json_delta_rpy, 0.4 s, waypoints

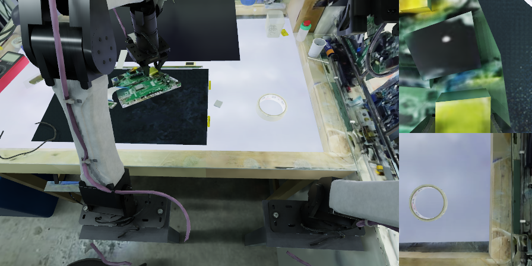R 275 -261 300, 47 1 -88, 1 -100 0, 90. L 402 201 78, 0 12 -99, 61 -79 -10, 31. Camera -77 18 549, 49 5 -87, 4 -100 -4

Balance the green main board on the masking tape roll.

{"right": {"position": {"x": 0.0, "y": 0.0, "z": 0.1}}, "left": {"position": {"x": -0.6, "y": -58.8, "z": 24.3}, "rotation": {"roll": -3.6, "pitch": -4.5, "yaw": -23.1}, "grip": 0.00}}
